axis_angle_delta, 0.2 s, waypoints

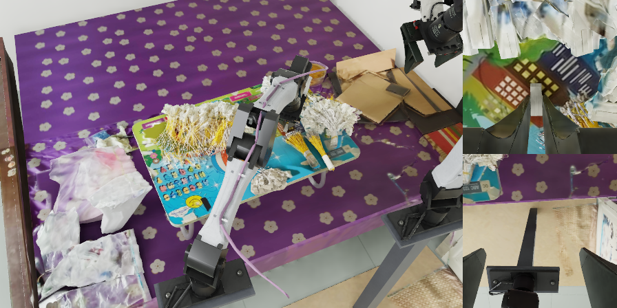R 274 -354 302, 43 2 -90, 0 -100 -2, 87. L 421 -77 19, 35 -26 -90, -64 -77 -2, 10. Camera -376 360 977, 60 -19 -78, -30 -95 0

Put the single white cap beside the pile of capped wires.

right position: 0.0 0.0 0.0
left position: 0.8 0.1 0.3; rotation: -0.99 -0.09 -0.07 1.5; gripper: 0.4
